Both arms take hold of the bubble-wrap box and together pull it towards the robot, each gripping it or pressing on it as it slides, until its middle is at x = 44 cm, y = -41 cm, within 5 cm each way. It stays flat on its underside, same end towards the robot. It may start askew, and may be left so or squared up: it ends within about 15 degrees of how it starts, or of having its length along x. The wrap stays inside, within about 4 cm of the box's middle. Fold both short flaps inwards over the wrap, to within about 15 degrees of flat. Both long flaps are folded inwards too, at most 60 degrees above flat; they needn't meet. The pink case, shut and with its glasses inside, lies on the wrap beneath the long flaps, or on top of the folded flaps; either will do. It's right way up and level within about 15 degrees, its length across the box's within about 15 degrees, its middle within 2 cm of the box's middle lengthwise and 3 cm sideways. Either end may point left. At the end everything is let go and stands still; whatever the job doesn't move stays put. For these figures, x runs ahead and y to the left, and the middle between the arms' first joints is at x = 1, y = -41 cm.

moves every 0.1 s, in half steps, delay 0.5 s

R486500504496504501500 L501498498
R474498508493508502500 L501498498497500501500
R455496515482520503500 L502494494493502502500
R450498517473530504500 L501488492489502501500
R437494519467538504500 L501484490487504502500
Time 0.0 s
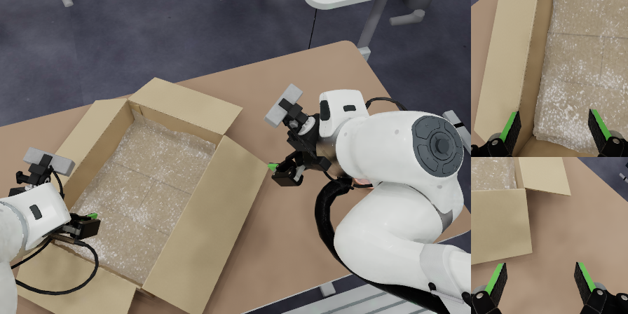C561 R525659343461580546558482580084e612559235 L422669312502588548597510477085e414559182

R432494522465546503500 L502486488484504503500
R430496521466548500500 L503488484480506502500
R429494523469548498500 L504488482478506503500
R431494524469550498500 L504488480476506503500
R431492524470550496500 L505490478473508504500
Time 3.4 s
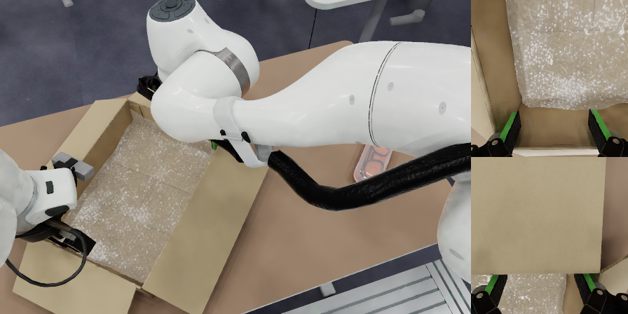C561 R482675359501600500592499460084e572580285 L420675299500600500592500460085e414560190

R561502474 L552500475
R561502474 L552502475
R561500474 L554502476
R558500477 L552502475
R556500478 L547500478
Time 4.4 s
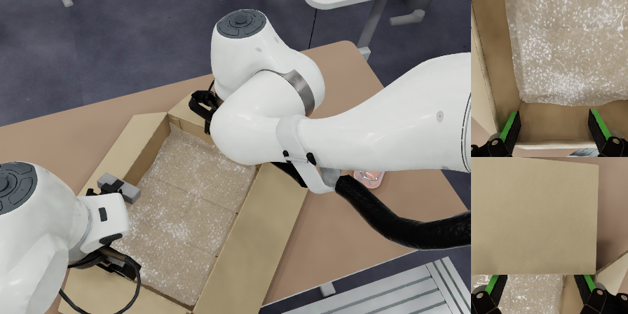C561 R507675348501600500592499460084e586567271 L445675288500600500592500460085e416559183

R490472497 L508478507
R516436503 L497446501496500492500
R524414497499502502500 L501422498494498485500
R551422498 L495400496490496473500
R577446502498502499500 L493396489486498466500
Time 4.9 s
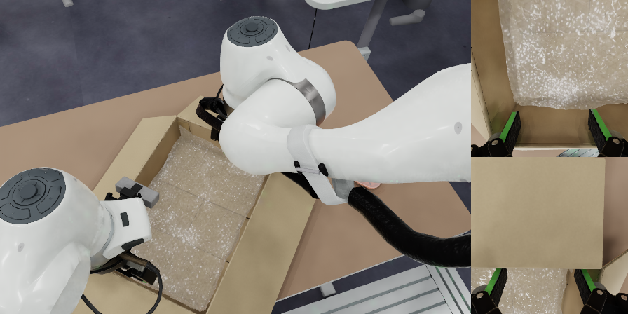C561 R506675344501600500592500461084e589565267 L452675288500600500592500460085e417559182

R604492509 L476416482486498466500
R615514510499502502500 L466438476488498473500
R621532508 L450482467490498473500
R621536510501504503500 L437508461490498472500
R617536509 L439552461489496469500
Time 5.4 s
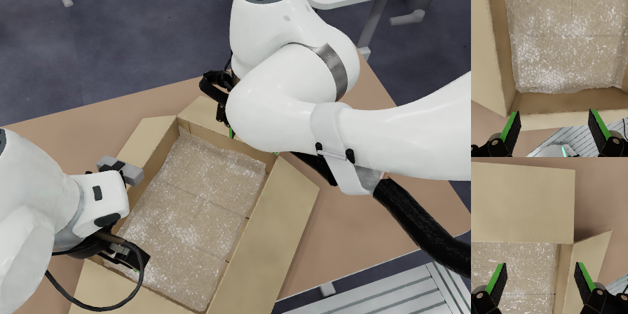C561 R516657346501600500591499459084e594562260 L451654287519598494591481463085e414560177

R616536511 L450576467488496467500
R618534511499502502500 L468594481486498466500
R618534511 L479596493488498467500
R606530511502502501500 L494580500490498473500
R594528510 L498564499492498479500
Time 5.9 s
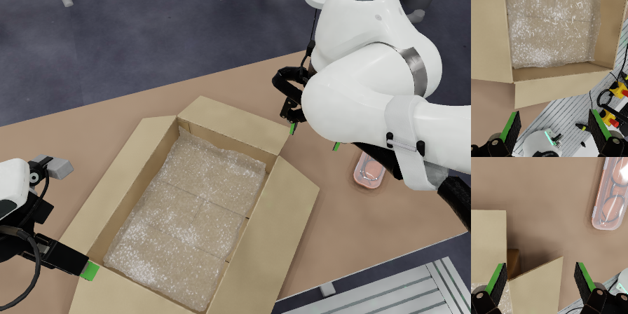C561 R548663349501600500590499456084e603559251 L437650278545588485583453469085e409560175

R566518505 L499542502494498487500
R547514503 L499532502496500492500
R517506499 L501514504
R505502497 L499504502
hold
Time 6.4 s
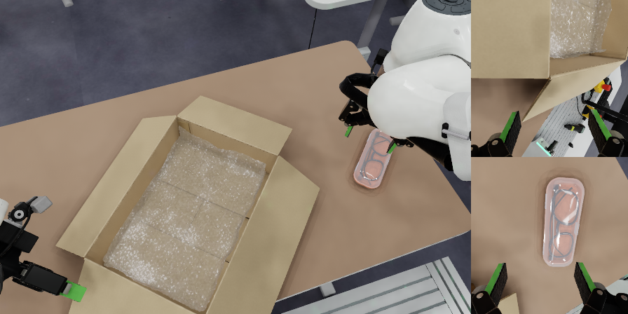C561 R577672353500600500589500454084e607559248 L433672274567571478567429477085e408560190

hold
hold
hold
R502510501500502500500
R503520503
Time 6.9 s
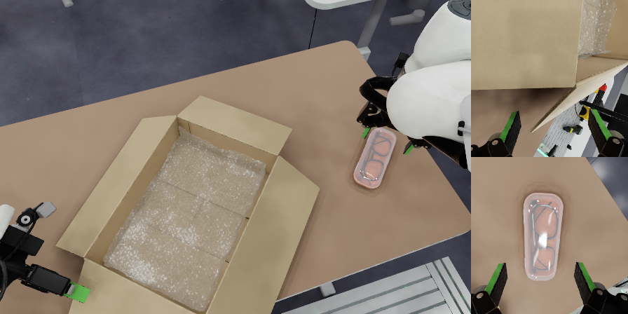C561 R583673354500600500589500454084e608559249 L432676275570568477564427478085e408561197

R504546508
R503566509
R502570507
R501560504
R499538502
R500528500
R499514502
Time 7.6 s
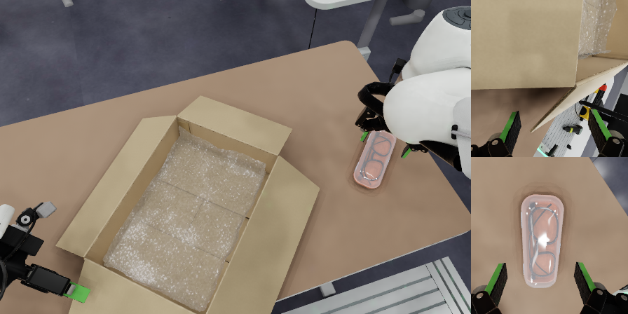C561 R584681354501600500589499453084e607559252 L432676275570568476564427478085e408561197

R499506502
hold
hold
hold
hold
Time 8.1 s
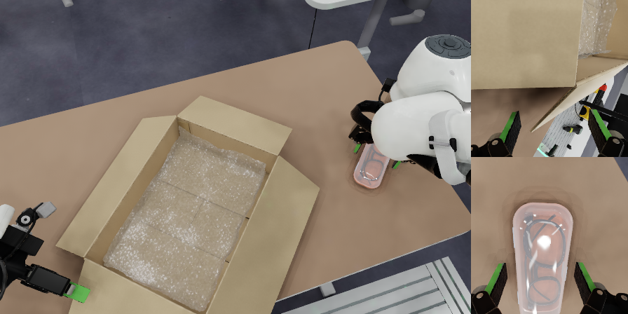C561 R584691354501600500589499454084e606560259 L432676275570568476564427478085e408561197

hold
hold
hold
hold
R500500500500502500460
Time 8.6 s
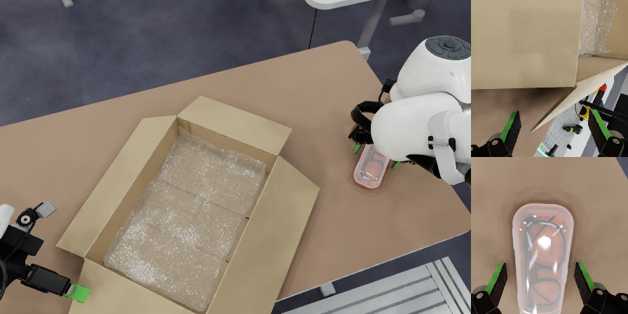C561 R584692355500600500588500453084e605560259 L432676275569568476564427478085e408561197

R500498500500502500460
R500498500500500500460
R498498499500500500460
R499486497500500500460
R501472498500500500460
R499432497500494500460
R497402497500488500490
R477386488501472498490
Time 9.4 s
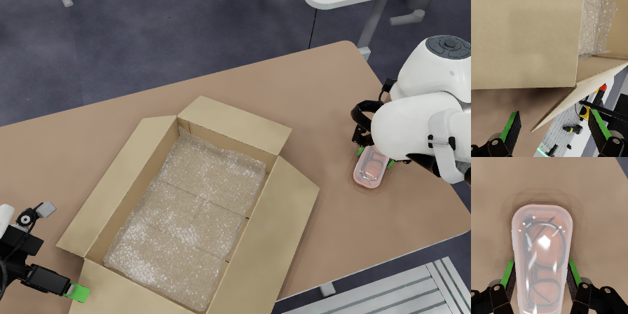C561 R584691355500600500588500453063e606560258 L432676275569568476564427478085e408561197

R458390480499458497490
R424422469498456499490
R406444465500456500490
R390478458500456500490
R386490456500456500490
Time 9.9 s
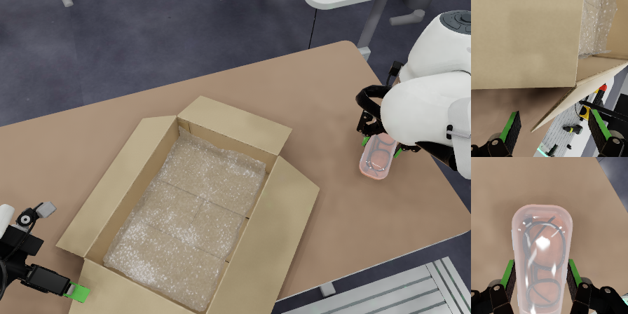C561 R582673354500600501593500464063e608559250 L432676275569568476564427478085e408561197

R387498459500454500490
R388498463500454500490
R387498461500456500490
R387498461500456500490
R387498461500456500490
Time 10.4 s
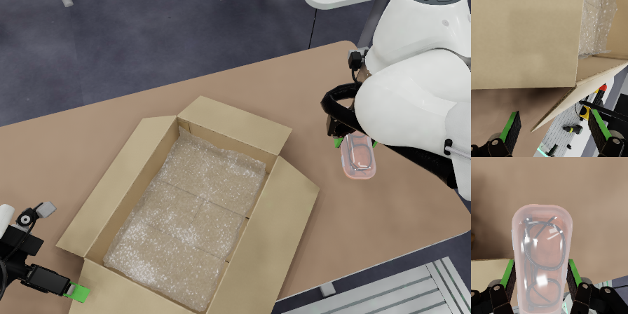C561 R556660344500600500600500507063e607559243 L432676275569568476564427478085e408561197

R386498463500456500490
R386498463498456499490
R387498461498454499490
R386498463501454498490
R388496463503456499490
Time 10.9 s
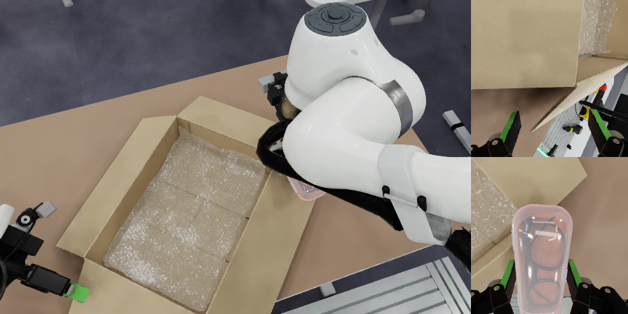C561 R525661332500600501587499549063e601559248 L432676275569568476564427478085e408561197

R405496469501464498490
R421496476500470500490
R442498485500478500490
R451498484500484500490
R475496492501490498490
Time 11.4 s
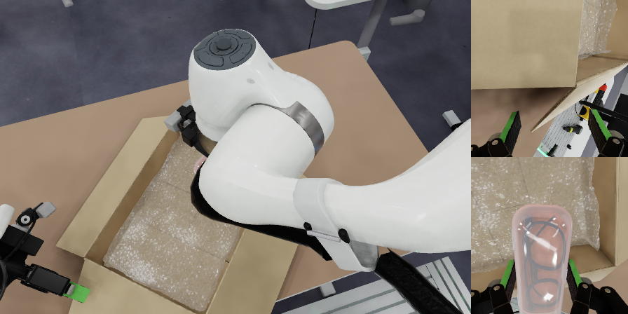C561 R497661322500600500561500579063e591562256 L432676275569568476564427478085e408561197

R493496502
R504496506
R503498503
hold
hold
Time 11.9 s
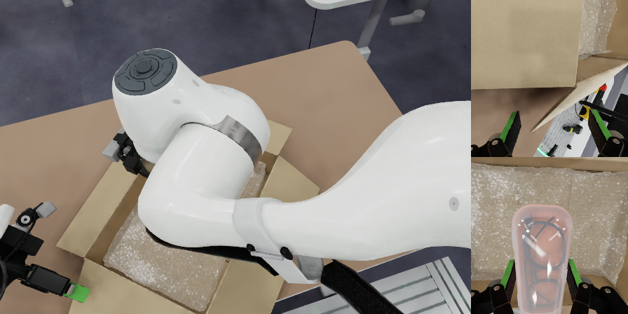C561 R478661315500600500541500591063e582565262 L432676275569568476564427478085e408561197

hold
R502510501
R500522500
R498552499
R496574501
R497584501
R497576503
R497556503
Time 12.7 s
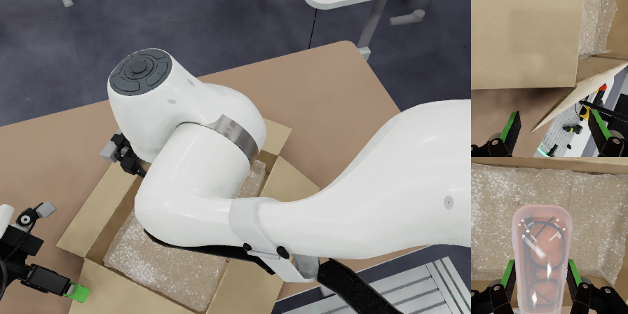C561 R479662316500600500540500591063e581566263 L432676275569568476564427478085e408561197

R496546501
R496532501
R497524501
R499512502
R497504501
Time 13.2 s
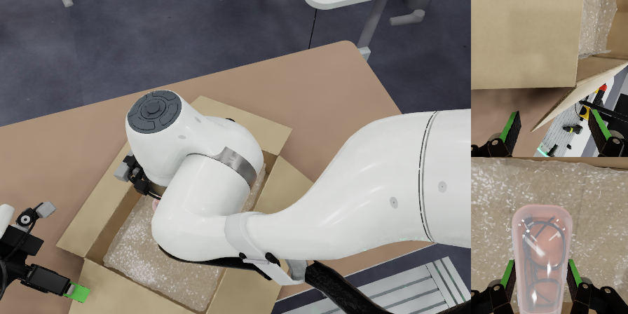C561 R479681316500600500540500592063e577569267 L432676275569568476564427478085e408561197

hold
hold
hold
hold
R498500499500502500522
